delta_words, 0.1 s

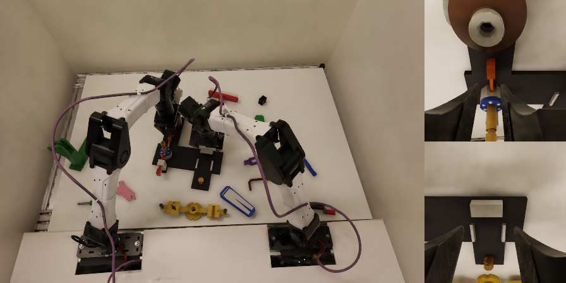R -25 874 492, 5 94 33, 99 0 -17, 63. L -175 880 561, 3 99 12, 99 -1 -17, 28. Camera 945, -1 86 51, 100 1 0

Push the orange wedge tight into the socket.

R right 0 open 1 L right 1 down 5 away 2 tipaway 0 open 1
